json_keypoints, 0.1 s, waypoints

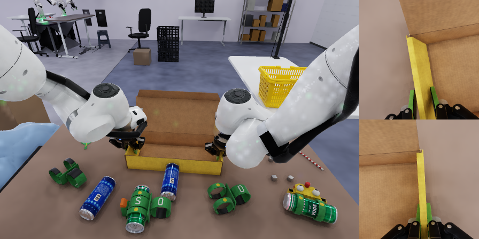R 490 -152 36, 34 -2 -94, -6 -100 0, 10. L 506 205 43, 34 -3 -94, -7 -100 0, 30. Camera -113 2 595, 84 1 -54, 2 -100 1
{"right": {"points": [449.6, -149.0, 148.5, 491.2, -137.1, 35.7, 489.6, -166.7, 35.8]}, "left": {"points": [465.8, 208.1, 155.9, 504.7, 179.9, 43.1, 508.2, 229.5, 42.9]}}

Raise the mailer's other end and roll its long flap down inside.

{"right": {"points": [449.1, -149.5, 145.4, 490.1, -142.3, 32.4, 489.0, -162.3, 32.5]}, "left": {"points": [466.7, 213.7, 147.5, 506.9, 199.2, 35.0, 508.3, 219.2, 34.7]}}
